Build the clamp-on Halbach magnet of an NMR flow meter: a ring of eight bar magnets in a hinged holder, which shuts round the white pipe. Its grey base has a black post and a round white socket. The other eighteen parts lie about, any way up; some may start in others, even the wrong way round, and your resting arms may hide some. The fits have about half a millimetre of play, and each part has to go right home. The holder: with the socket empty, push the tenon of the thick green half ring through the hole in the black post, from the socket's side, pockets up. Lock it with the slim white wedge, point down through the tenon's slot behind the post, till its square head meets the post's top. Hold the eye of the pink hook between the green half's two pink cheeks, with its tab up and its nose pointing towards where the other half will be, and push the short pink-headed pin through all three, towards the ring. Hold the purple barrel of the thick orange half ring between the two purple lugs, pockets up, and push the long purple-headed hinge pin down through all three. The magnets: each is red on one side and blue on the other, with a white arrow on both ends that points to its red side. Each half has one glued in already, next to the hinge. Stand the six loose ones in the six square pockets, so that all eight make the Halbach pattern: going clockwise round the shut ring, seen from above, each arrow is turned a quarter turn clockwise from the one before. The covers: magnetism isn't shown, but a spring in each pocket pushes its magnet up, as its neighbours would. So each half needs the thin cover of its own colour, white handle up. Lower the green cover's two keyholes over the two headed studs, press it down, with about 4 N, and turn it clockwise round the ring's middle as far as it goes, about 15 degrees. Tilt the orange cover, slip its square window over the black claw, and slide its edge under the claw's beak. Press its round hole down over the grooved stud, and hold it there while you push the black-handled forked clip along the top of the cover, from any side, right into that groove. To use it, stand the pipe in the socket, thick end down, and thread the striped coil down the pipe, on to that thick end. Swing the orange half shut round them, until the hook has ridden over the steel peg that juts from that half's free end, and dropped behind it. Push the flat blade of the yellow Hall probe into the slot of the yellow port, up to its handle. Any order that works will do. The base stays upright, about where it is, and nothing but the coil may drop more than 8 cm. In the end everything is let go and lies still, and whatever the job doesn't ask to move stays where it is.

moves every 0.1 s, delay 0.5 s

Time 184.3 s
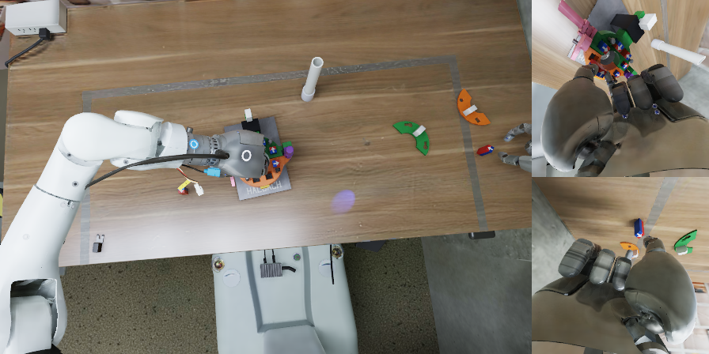C580 R642702301479597515452504412030e627639172 L482688287492598518597504523014e409620222

L502499501
L502497501
L502497501
L502497501
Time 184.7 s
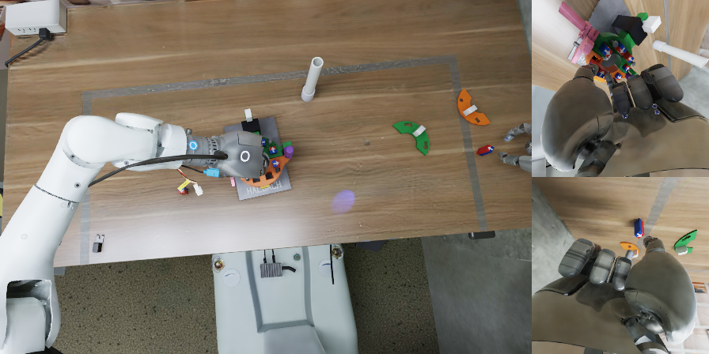C580 R642702301479597515452504412030e627639172 L481691287492598517597504523014e408618222

L503497501
L502498501
L501498501
hold
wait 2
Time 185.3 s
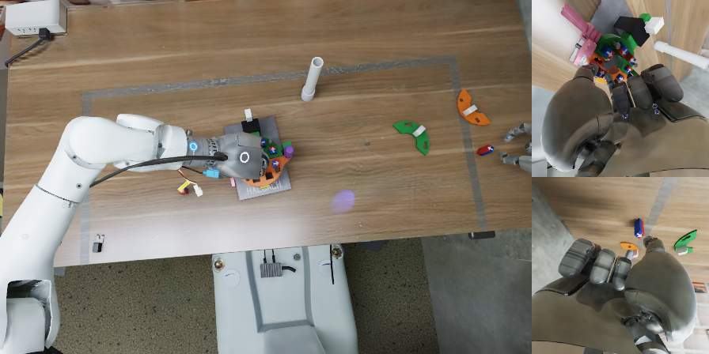C580 R642702301479597515452504412031e627639172 L481691287492598517597504523014e408618222

hold
L501502501
L502503502
L502504502
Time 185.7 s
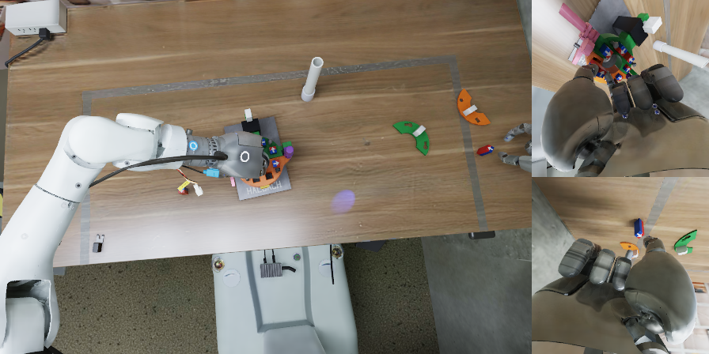C580 R642702301479597515452504412031e627639172 L481690287492598518597504523014e408618222

L501504501e499492502
L500503501e497490502
L497504500
L497504500
L497503501
L497502502
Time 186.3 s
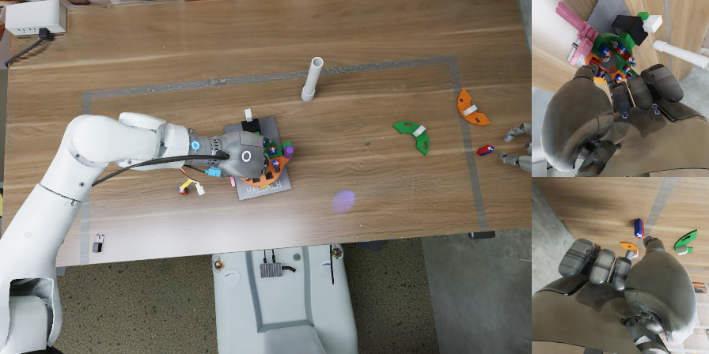C580 R642702301479597515452504412031e627639172 L483691288493598518597503523014e409617222

L497502503
L497503503e499491503
L498503502e499490503
L497502500
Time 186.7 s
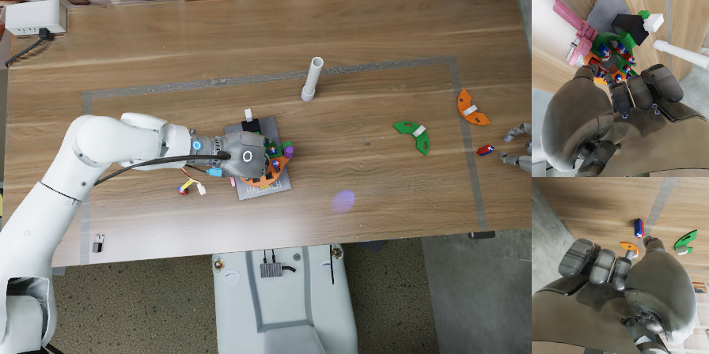C580 R642702301479597515452504412031e627639172 L482692288493598518597503522014e409616223

L499501499
L500501499
L501501500
hold
